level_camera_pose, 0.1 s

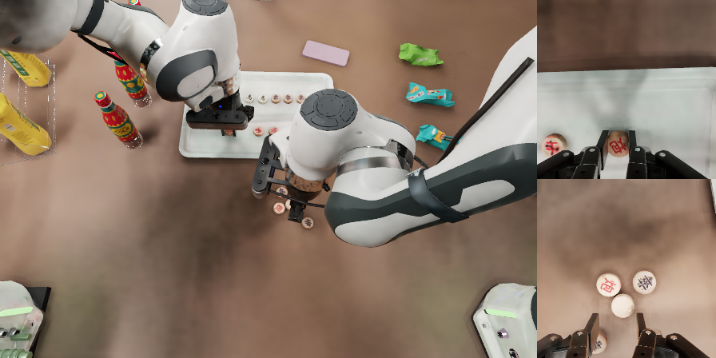R 81 670 237, 0 100 -2, 25 2 97, 42. L -86 677 439, 1 100 -1, -100 1 3, 24. Camera 700, 2 91 41, 100 -2 0
R520668309500600498525502597042 L478669360501600499400501503024

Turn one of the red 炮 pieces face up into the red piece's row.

R518668311500600499525501597041 L479670361500600500404500528000
